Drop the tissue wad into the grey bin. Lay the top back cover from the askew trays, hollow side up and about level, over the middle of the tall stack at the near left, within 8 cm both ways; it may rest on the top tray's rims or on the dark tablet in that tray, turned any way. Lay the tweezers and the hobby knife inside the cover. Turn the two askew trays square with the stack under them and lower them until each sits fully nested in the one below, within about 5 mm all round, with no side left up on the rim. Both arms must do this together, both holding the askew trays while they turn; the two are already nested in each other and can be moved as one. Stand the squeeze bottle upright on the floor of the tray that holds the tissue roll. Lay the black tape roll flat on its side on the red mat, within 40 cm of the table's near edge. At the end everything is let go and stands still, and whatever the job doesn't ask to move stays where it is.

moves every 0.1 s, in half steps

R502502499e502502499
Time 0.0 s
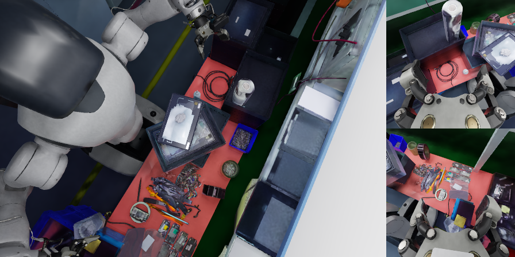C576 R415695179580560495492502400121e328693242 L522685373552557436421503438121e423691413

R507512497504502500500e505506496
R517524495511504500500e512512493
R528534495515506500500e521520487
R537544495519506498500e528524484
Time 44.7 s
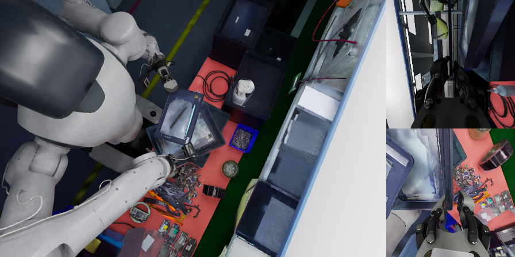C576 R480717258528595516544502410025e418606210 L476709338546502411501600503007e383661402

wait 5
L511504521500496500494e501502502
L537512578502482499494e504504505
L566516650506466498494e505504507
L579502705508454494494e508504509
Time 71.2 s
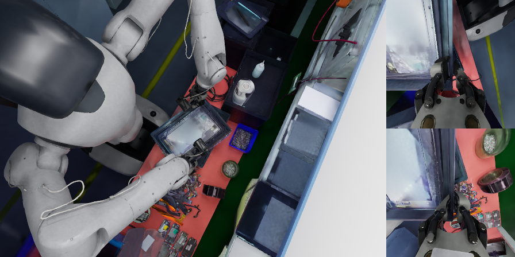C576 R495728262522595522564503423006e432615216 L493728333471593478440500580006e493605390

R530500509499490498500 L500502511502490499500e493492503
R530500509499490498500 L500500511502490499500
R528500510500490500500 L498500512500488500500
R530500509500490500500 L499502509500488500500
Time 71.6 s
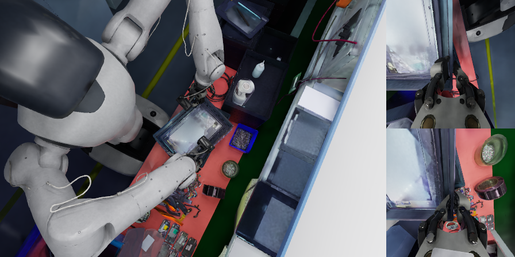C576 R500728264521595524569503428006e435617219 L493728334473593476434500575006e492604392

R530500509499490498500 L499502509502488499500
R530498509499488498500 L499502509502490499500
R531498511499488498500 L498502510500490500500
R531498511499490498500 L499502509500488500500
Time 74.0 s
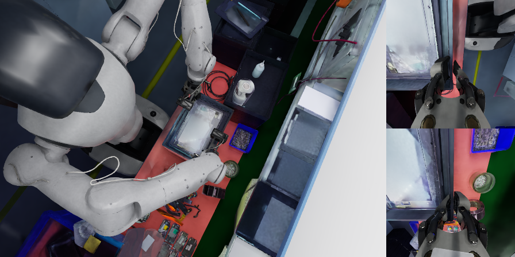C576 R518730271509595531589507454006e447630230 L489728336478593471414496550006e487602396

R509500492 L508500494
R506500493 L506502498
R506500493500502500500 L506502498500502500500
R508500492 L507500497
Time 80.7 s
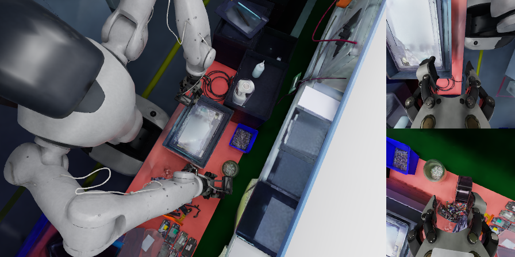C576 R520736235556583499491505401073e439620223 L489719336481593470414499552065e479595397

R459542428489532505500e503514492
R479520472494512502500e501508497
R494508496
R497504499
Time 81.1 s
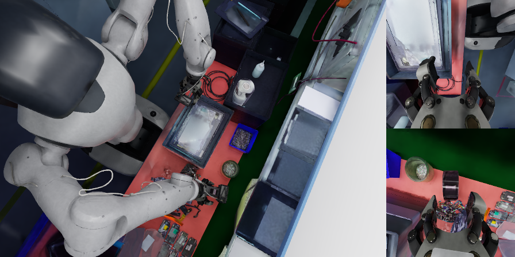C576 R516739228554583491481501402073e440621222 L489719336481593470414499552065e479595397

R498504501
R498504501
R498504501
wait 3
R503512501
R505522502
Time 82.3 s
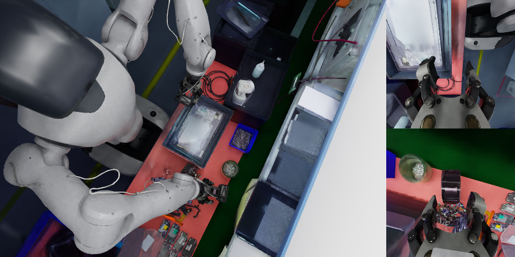C576 R517746228554584491481501402073e442627222 L489719336481593470414499552065e479595397

R503526501
R499530503
R499526503
R501524502
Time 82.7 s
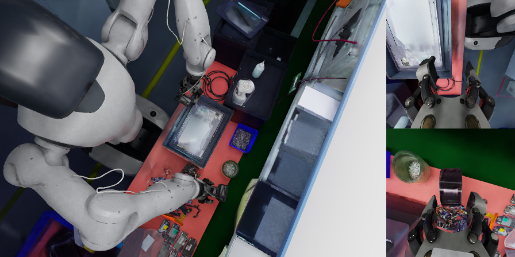C576 R517751228554584491481501402073e443631223 L489719336481593470414499552065e479595397

R501514502
R501506502500500500460
R501500502500500500460
R501500502500500500463
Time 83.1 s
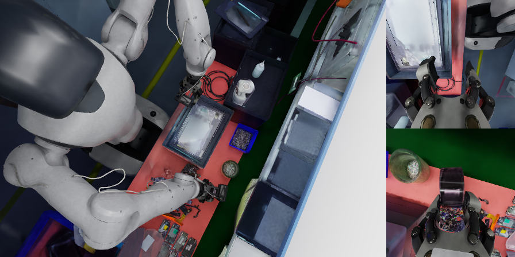C576 R517752228554584491481501402052e444632223 L489719336481593470414499552065e479595397

R501500502500500500473
R501500502500500500473
R501500502500500500473
R499488498
R500476496
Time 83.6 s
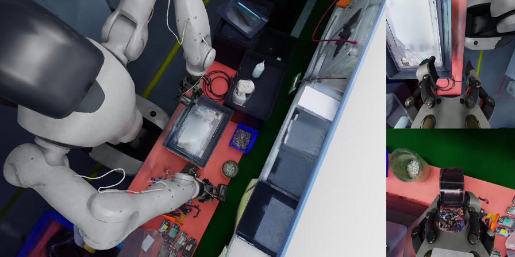C576 R517752229554584491481501402052e444631223 L489719336481593470414499552065e479595397

R501466493
R505474491
R503476492
R501472491
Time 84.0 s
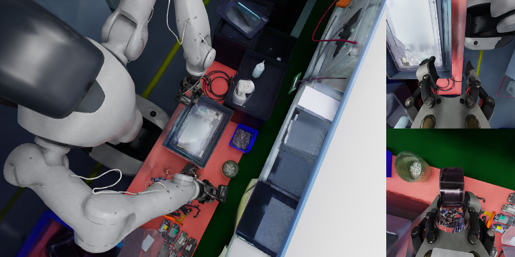C576 R517747228553584491481501402052e442628222 L489719336481593470414499552065e479595397

R502464490
R504474494
R503486497
R501496497
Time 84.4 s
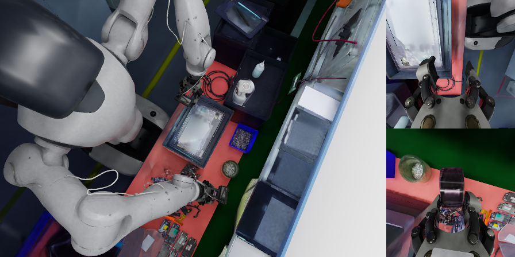C576 R517744227554584491481501402052e441625222 L489719336481593470414499552065e479595397

R501496497
R503496497
R503496497
R502496499
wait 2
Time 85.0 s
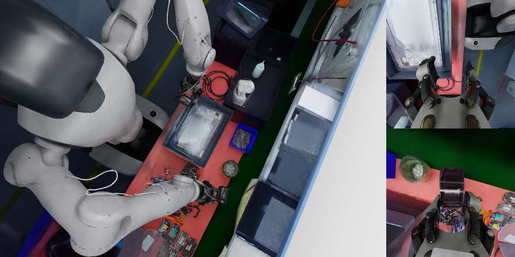C576 R517744227554584491481501402052e440625221 L489719336481593470414499552065e479595397

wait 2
R488500498507500501490e491496489
R456500499523502503490e470486461
R420494506544506505490e441478432
R396482521559510505490e417476413
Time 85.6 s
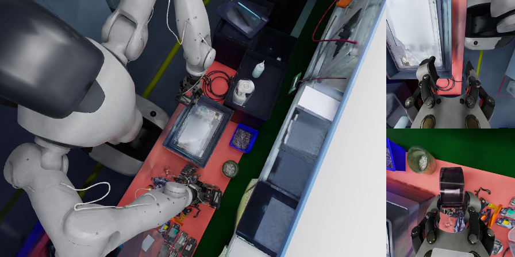C576 R507743230552585509479523405052e433622213 L489719336481593470414499552065e479595397

R398462541565510500490e404478413
R417450551559508496490e408486428
R447458538540504496490e437494453
R478480516516502497490e470498480
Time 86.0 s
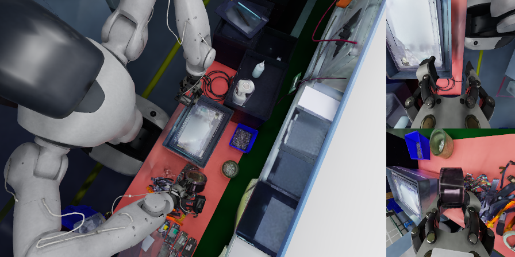C576 R493735239554576535477554419052e419620201 L489719336481593470414499552065e479595397

R494496502
hold
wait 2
R447532525512496508490e491522484
R332584589541488524490e470566454
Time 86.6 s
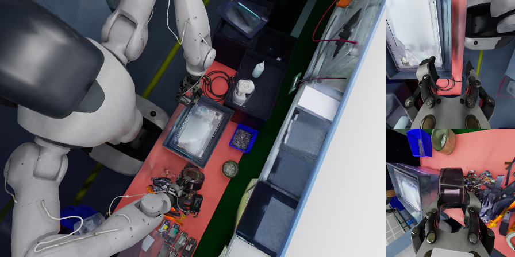C576 R486738244552575542478559422052e417622199 L489719336481593470414499552065e479595397

R236600650568486536490e449602437
R312560604547492528490e462572457
R382520570531498517490e470546476
R453502533515500504490e485520489
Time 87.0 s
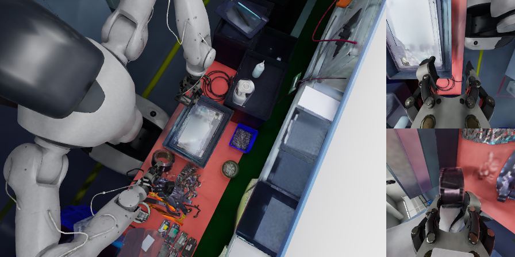C576 R453748263538566565472575441052e410634191 L489719336481593470414499552065e479595397

R467504520508500508490
R497500503
hold
hold
R499510503
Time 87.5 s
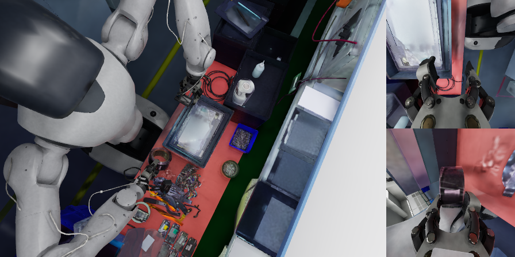C576 R451749264537565566470576442052e410636190 L489719336481593470414499552065e479595397

R499522503
R498530501
R498530501
R494528496500500500514
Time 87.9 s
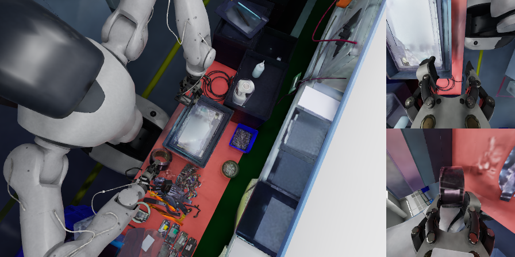C576 R451754264537565566470576442052e412640191 L489719336481593470414499552065e479595397

R492526491500500500514
R488526488500500500512
R490524487
R491524489501500502521
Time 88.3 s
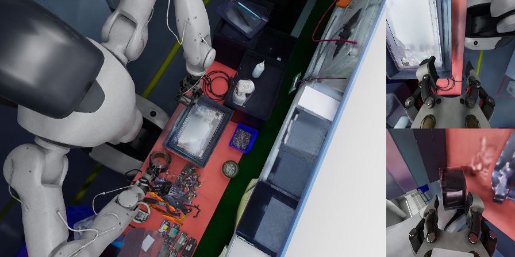C576 R450758262537565567471576442068e412643190 L489719336481593470414499552065e479595397

R491528489501500502521
R490530487501500502514
R490526491
R487514484
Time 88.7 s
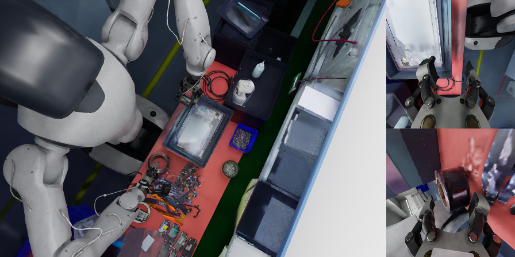C576 R448763259536565567471576442085e412646190 L489719336481593470414499552065e479595397

R484504478
R484502472
R488500472
R491490480
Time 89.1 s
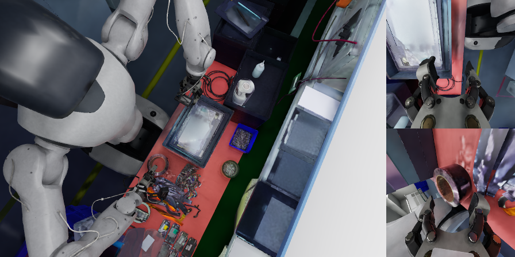C576 R446762255536565567471576442086e410645189 L489719336481593470414499552065e479595397

R494478485
R494472492
R496472491
R496472491
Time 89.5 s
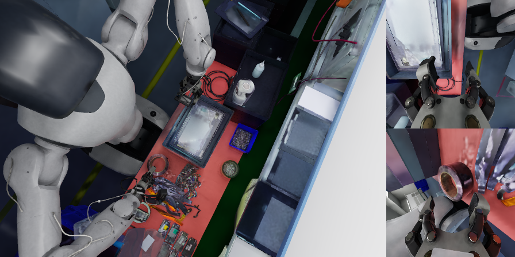C576 R445757254536565567471576442086e406640188 L489719336481593470414499552065e479595397

R495472489
R496480491
R497478493
R496474495
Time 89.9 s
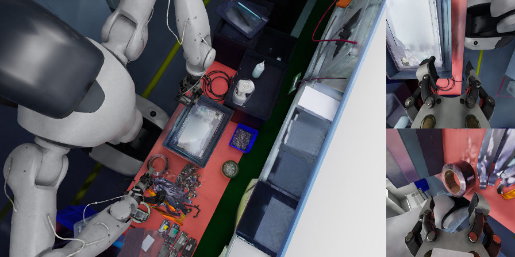C576 R444752252536565567471576442086e404635188 L489719336481593470414499552065e479595397

R498472494
R498474494
R498486494
R498496496
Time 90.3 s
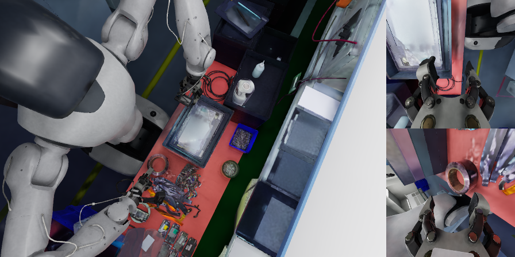C576 R444748252536565567471576442086e401632188 L489719336481593470414499552065e479595397

hold
hold
hold
hold
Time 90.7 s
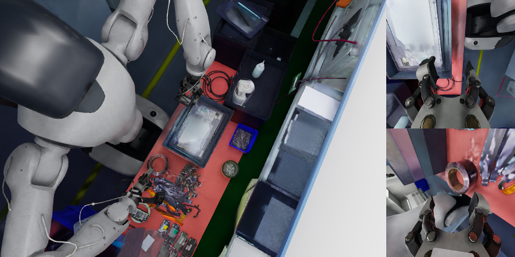C576 R444748252536565567471576442086e401632188 L489719336481593470414499552065e479595397

hold
hold
hold
hold
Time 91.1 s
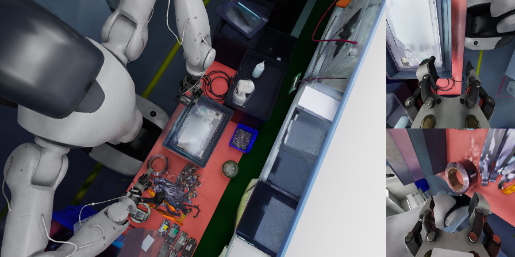C576 R444748252536565567470576442086e401632188 L489719336481593470414499552065e479595397

hold
hold
hold
hold
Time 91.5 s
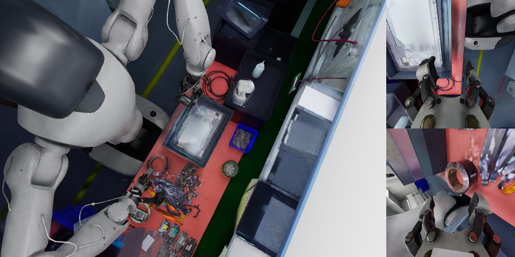C576 R444748252536565567470576442086e401632188 L489719336481593470414499552065e479595397

done
